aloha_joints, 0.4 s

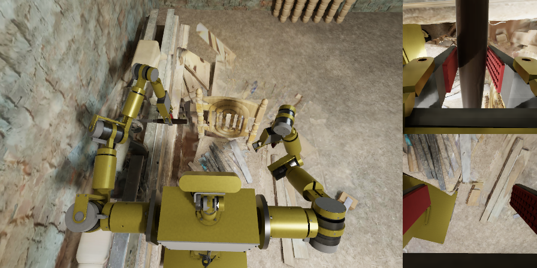R joints -42 96 -124 117 44 -151 -128, 404 -290 395, 5 2 -100, 30 -95 0, 83. L joints -12 87 142 28 -67 -116 69, 567 213 392, -2 -11 -99, 100 -5 -1, 31. Camera -151 12 1445, 52 2 -86, 3 -100 -1
[-0.208, 1.518, 2.483, 0.485, -1.167, -2.033, 1.202, 0.38, -0.739, 1.677, -2.157, 2.046, 0.774, -2.628, -2.235, 1.00]

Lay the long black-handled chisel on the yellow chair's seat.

[-0.189, 1.606, 2.409, 0.570, -1.274, -2.081, 1.298, 0.12, -0.552, 1.817, -2.259, 1.910, 0.903, -2.553, -2.204, 0.98]
